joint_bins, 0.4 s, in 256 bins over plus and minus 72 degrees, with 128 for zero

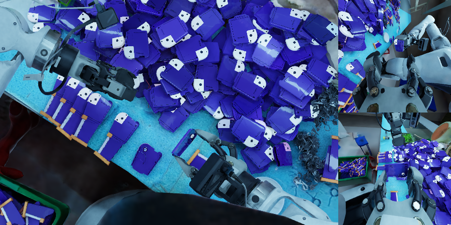R joints -27 -29 -20 -128 -49 20 -7, 279 4 196, 45 85 -25, 89 -44 12, 56. L joints 62 -52 -66 -82 -27 -18 -88, 352 132 223, -18 -94 -28, -32 -21 92, 67. Camera 189 21 1050, 17 4 -99, 21 -98 0

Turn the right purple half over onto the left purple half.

120 127 130 138 127 127 96 92 108 119 171 147 94 118 128 141
